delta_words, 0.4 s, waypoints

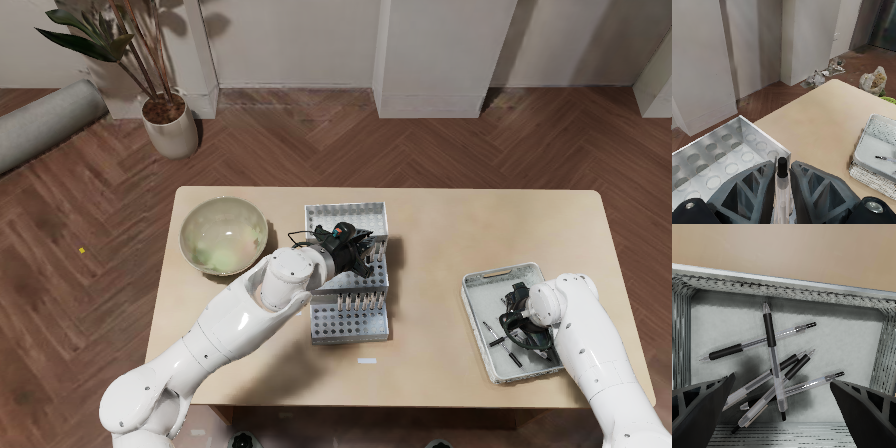R 411 1193 418, -4 99 14, -28 -14 95, 70. L 71 1011 546, 64 48 61, 71 -4 -71, 9. Camera 1300, 0 87 50, 100 0 0

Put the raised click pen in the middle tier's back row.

R down 9 away 2 tipnear 6 ccw 9 tipright 9 open 1 L left 5 down 2 away 10 tipaway 2 cw 1 tipleft 3 close 9
